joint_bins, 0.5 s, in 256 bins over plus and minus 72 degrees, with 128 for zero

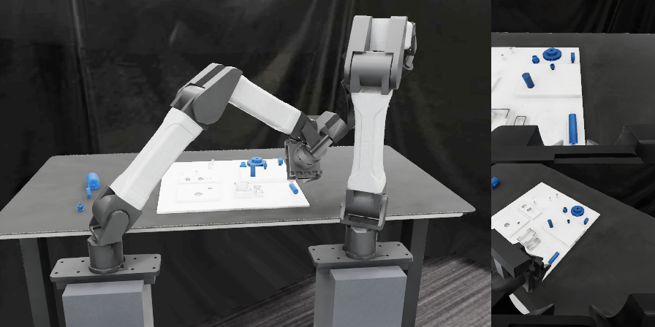R joints -31 84 80 -66 -42 -61, 299 -330 207, 56 44 -70, 62 -79 0, 49. L joints -66 134 103 -24 -53 -49, 329 -190 50, 87 2 -49, 2 -100 0, 33. Camera -843 66 496, 94 -9 -32, -10 -100 0

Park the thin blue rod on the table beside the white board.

128 128 128 128 128 128 168 131 131 133 126 132 130 113
